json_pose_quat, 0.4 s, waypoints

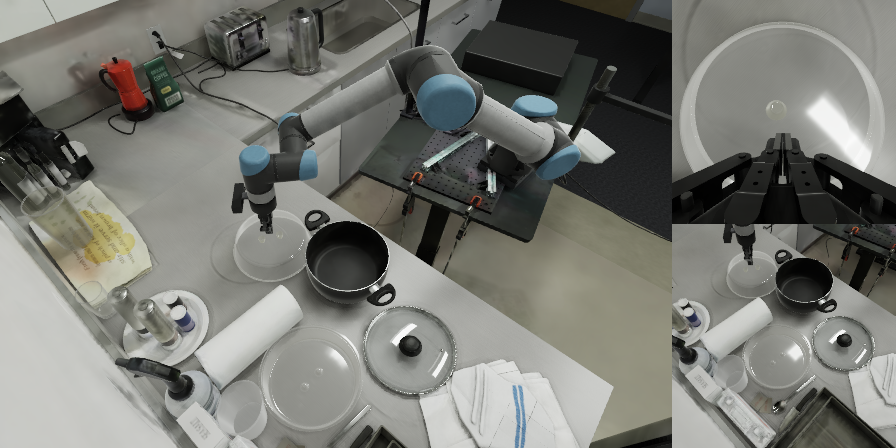R 735 -368 97, 1 0 -100, -65 -76 0, 1. Camera 1086 293 1048, -43 -44 -79, -72 69 0
{"arm": {"position": [0.735, -0.368, 0.097], "rotation": [0.000, 0.937, -0.348, 0.003], "gripper": 0.001}}

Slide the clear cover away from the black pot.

{"arm": {"position": [0.735, -0.367, 0.075], "rotation": [0.000, 0.937, -0.349, 0.002], "gripper": 0.000}}
